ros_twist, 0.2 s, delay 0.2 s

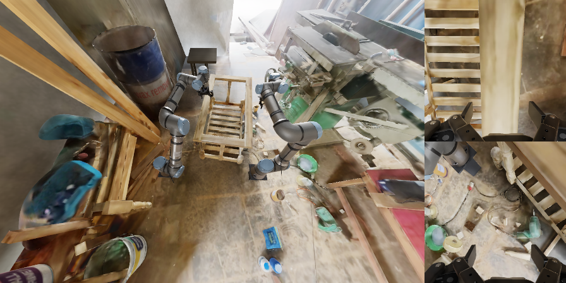R 510 -502 524, -24 -9 -97, 68 70 -23, 87. L 660 80 524, 6 -4 -100, 12 99 -3, 87. Camera -329 -19 1390, 49 2 -87, 3 -100 -1

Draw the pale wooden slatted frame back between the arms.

right_twist: {linear: {x: 0.027, y: 0.037, z: 0.029}, angular: {x: 0.06, y: -0.05, z: 0.20}}
right_gripper: {position: 0.087}
left_twist: {linear: {x: 0.000, y: 0.000, z: 0.000}, angular: {x: 0.00, y: 0.00, z: 0.00}}
left_gripper: {position: 0.087}
